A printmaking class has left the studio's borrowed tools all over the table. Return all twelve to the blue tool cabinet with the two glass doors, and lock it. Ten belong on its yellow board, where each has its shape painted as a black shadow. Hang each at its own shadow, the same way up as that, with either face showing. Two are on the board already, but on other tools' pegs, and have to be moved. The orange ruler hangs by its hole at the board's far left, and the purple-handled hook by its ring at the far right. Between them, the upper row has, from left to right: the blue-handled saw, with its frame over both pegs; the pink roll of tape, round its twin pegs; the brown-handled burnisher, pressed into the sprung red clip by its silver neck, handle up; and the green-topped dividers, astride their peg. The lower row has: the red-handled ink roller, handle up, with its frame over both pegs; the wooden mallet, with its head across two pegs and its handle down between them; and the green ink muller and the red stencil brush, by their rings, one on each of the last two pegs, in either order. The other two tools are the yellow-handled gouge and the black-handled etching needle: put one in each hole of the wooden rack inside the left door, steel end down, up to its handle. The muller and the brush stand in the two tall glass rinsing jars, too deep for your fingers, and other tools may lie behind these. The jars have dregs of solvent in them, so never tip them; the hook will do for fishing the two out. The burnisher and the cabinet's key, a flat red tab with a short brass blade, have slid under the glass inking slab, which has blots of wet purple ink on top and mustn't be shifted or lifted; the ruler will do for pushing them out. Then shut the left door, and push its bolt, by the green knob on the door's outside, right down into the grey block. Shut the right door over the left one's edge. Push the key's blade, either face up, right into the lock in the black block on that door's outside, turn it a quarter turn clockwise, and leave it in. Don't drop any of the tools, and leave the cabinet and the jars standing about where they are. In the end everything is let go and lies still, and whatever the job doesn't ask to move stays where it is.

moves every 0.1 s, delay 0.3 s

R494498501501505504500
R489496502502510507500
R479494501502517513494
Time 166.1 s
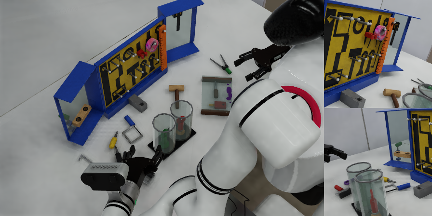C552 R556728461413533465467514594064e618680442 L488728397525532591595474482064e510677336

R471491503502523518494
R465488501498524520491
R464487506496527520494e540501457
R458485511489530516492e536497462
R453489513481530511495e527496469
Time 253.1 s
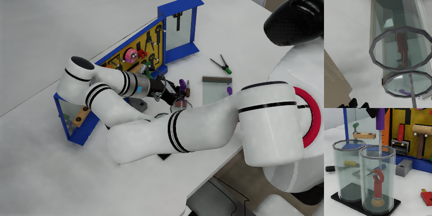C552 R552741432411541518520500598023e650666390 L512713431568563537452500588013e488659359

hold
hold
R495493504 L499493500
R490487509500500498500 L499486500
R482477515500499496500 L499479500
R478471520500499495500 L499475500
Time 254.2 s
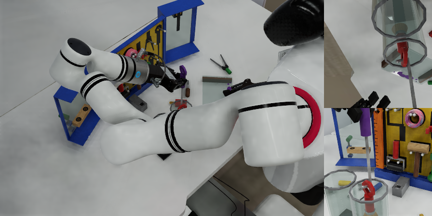C552 R541727441413547518521502598023e661666422 L511700431568562538451500587013e486656358

R495494506 L499471500
R498498500 L499472500
R501502499 L499478502501499501490
L499483504501496501490
L500491507501492500490
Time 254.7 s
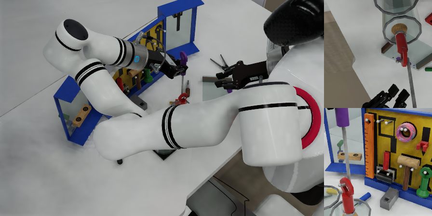C552 R537721446415550517521501598023e657664447 L511686430569562538451501587013e484653358

L499497509501489500490
L500500511500487500490
L500500512500485500490
L500501513500485500490
L499502513501485500490
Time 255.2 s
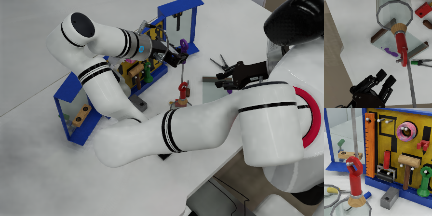C552 R537721446415550517520501598023e656664447 L511682435561563549438500578013e484655355

L500501513501485500490
L500501513500485500490
Re502501495 L500501513500485500490
Re502501495 L500501513501484500490
L500501513501484501490
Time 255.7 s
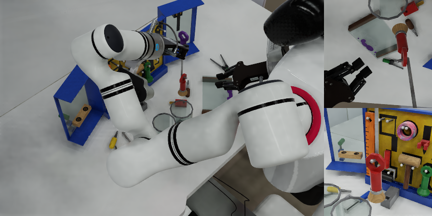C552 R537721446415551517520500598023e657664447 L511682441545562564418501557013e490663351

L500500513500485501490
L500500512500487500490
L500500512501488500490
L500499509501491501490
L500499506500494501490e499499500
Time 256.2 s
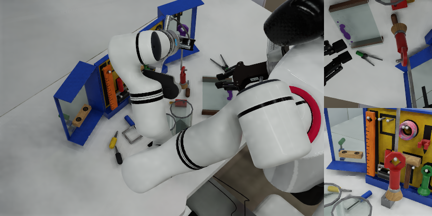C552 R537721446415551517520501598023e657664446 L511682447527563573406501534013e496668351

L500500503500497500490e495497498
L498499501
L498500500
hold
hold
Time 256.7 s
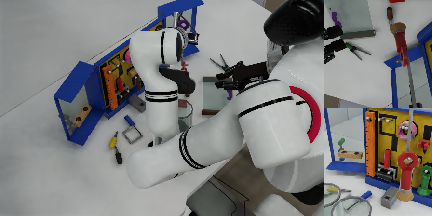C552 R537721446415551517520500598023e656664447 L512682451518562576402501522013e498669352

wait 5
R490496502500499499500
R480493504500497499500
R467486504501495499500
R461485507501494497500
R460485506501494498500
R465488506501495498500
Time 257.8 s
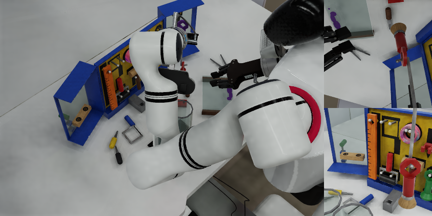C552 R530720448416553515517500598023e648664455 L511682451518562576402500522013e498669352

R475498504
R481503502
R486508500
R486507499
R492503499
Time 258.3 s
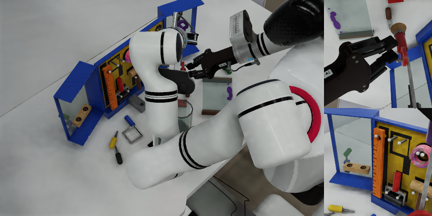C552 R515717450418556510511499599023e630661468 L511682451518562576402500522013e498669352

R497499498
R499499500500500500477
R499499500500500500477
R499499500500500500486
R499499500500500500486
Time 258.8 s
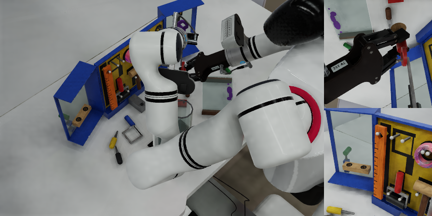C552 R512719450417556509511499599015e626663468 L511682451518562576402500522013e498669352

R500500500500500500486
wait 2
L495503501
L490506502
L486507502
L486507502
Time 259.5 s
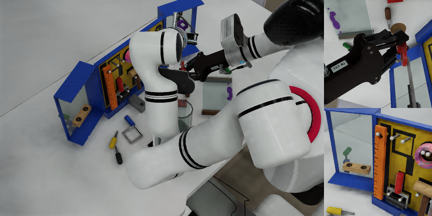C552 R511719450417556509511499599015e626662468 L511682451518562576403500523013e497669352

L485504502e492495493
L483501502e490493494
L474499500501498500490
L468498499502497500490
R498507505500504500490 L462497489502495500490
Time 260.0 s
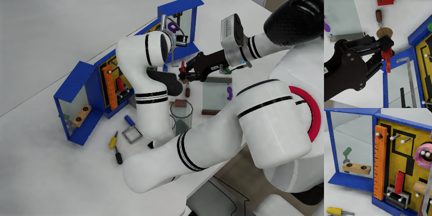C552 R511719450417556509511499599015e626663468 L503685452518562576403500522013e495668349

R497514511499509499490 L459495481503494499490
R495524520499516497490 L458494471504494499490
R491531526499521497490 L459494465504493499490
R487534527498522499490 L463494463504493499490
R484533527498522500490 L467494464504493499490
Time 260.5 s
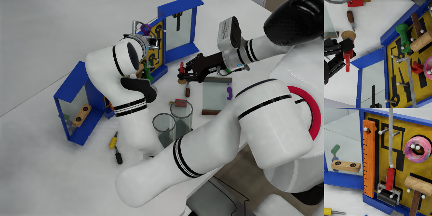C552 R511723455420557517520499598015e624667464 L487682447513558580401499516013e493667342

R480526527499518500490 L476496472503495499490
R475518523500513501490 L483498480502496499490
R476509516501507501490 L492499490
R481504508500503500490e475493502 L497501497
R489500503e486494506
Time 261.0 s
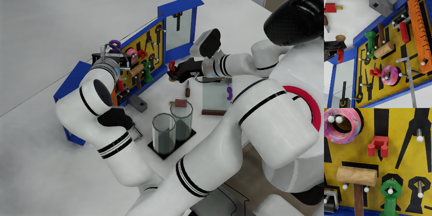C552 R504739472433559545556500583015e611678448 L470679431505552585400499506013e494667329

R496498502
hold
hold
hold
hold
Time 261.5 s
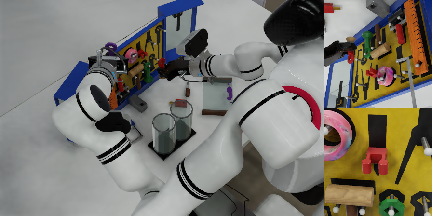C552 R498741476435558548560500580015e602676447 L469679430504552586400500505013e495667327

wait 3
R500501501500498500490
R499501501500497500490
R498501503500497500490
R497501501499497501490e498492514
R496501503e495491513
R495500507
R494500505
R494500503
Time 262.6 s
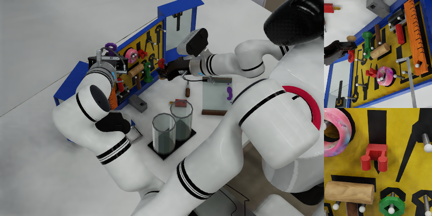C552 R498742477433558546557501582015e602674450 L469679430504552586400500505013e495667327

R493500503
R492501504e490493506
R492503503e489492506
R493504504
R496502501
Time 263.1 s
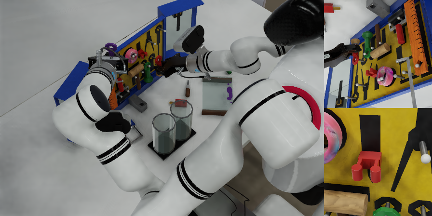C552 R495743480433559546557501582015e599673452 L469679430504552586400500505013e495667327

R499501499
hold
hold
R500500499500499500514
R500500499500499500509
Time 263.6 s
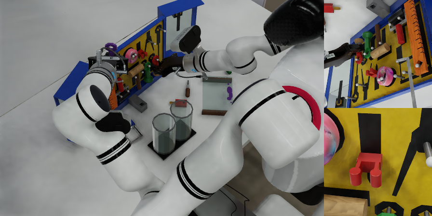C552 R494744481433558546557501583015e596671453 L469679430504552586400500505013e495667327

R500500499500500500506
hold
hold
hold
R507497494 L506506506499498499490
R514494488 L512512512498495498490
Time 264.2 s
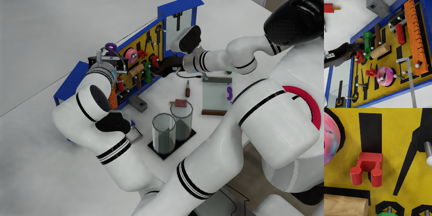C552 R494744481433558545556501583023e598671453 L469679430504552586400500505013e496668328

R524492487500497500500 L523519522497492498490
R531489487500495500500 L528525530496488498490
R541486496500491500500 L533527534496487497490
R547482501500485501500 L533526536496486498490
R554480514501482502500 L534525537496485498490e533514537
R555478518502480503500 L535524538496485498490e531508536
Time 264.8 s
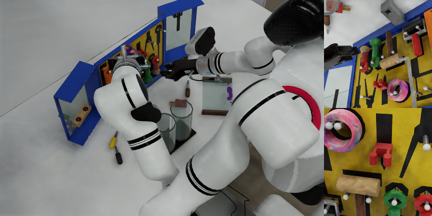C552 R504737471427557537547503588023e613669458 L480691441491558581401504486013e505674337

R556478522503479504500 L532524538496485500490
R555479521503479504500 L533524539497484500490
R556486518502480503500 L529522540496484502490e479475556
R552487513501480505500 L525521542496483503490e480458575
R537489507499486505500 L515513541497485505490
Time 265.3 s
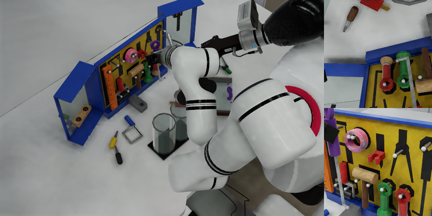C552 R529723479413549508510502599023e644657466 L498707460471566569411508455013e517675359

R523490503498491505500 L509508539497487506490
R510494501499495503500 L504504531498491504490e517450554
R501498501 L498497526499495503490
R498498499 L494497514499497502490
L502496506
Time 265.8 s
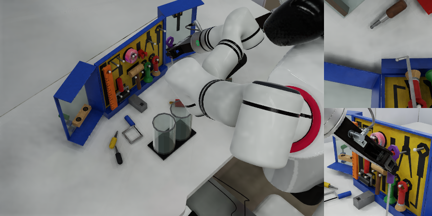C552 R546718483410543489487500599023e654657458 L506718477451569553428502431013e515657388

L503499501
hold
hold
hold
L499499501501498500490
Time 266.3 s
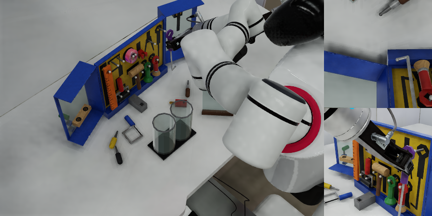C552 R546717483410542488487500599023e654657459 L505717480449569551429500429013e520649395

L498499501501496500490
L498498503500496501490
L498498504500496501490
L498498506
L496499506
L494500506
L494500506
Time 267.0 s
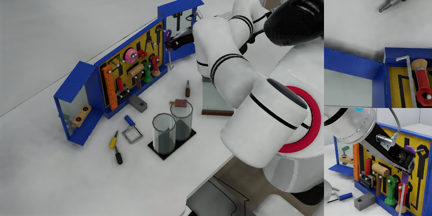C552 R546717483410542488487500599023e654657459 L503717481445569548434499425013e523644398

L494500507
L493500507
L495501506
L497502504
L498501504
